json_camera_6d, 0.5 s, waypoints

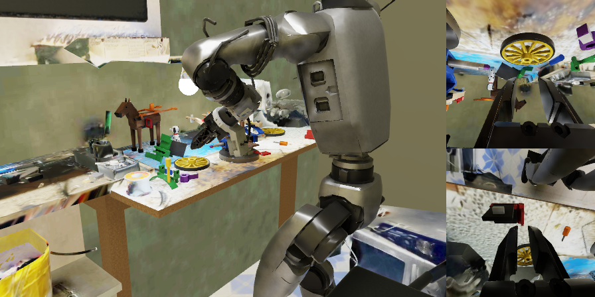R 277 -91 1123, -3 97 26, -52 21 -83, 14. L -60 -10 861, -65 56 51, -44 27 -86, 30. Camera 302, 0 -96 -29
{"right": {"position": [0.277, -0.091, 1.123], "rotation": [0.855, 0.161, -0.493, -0.517, 0.207, -0.831], "gripper": 0.014}, "left": {"position": [-0.060, -0.010, 0.861], "rotation": [0.618, 0.783, -0.074, -0.440, 0.266, -0.858], "gripper": 0.030}}

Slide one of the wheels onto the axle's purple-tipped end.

{"right": {"position": [0.277, -0.091, 1.123], "rotation": [0.856, 0.159, -0.492, -0.517, 0.207, -0.831], "gripper": 0.015}, "left": {"position": [-0.057, 0.002, 0.863], "rotation": [0.631, 0.769, -0.101, -0.448, 0.254, -0.857], "gripper": 0.031}}
